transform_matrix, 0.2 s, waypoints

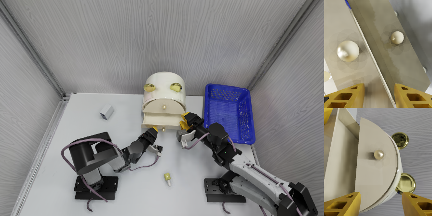R 255 -89 224, 70 69 -19, 28 -1 96, 43. L 252 47 103, 85 -49 -19, 4 42 -91, 31. Camera -103 18 930, 51 -1 -86, 2 -100 3
right matrix: -0.663 0.276 0.696 0.255 0.723 -0.008 0.691 -0.089 0.197 0.961 -0.194 0.224; gripper: 0.043
left matrix: -0.522 0.039 0.852 0.252 -0.765 0.421 -0.488 0.047 -0.377 -0.906 -0.190 0.103; gripper: 0.031

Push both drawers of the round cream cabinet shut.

right gripper: 0.044
left matrix: -0.476 0.045 0.878 0.282 -0.782 0.435 -0.446 0.050 -0.402 -0.899 -0.172 0.103; gripper: 0.030
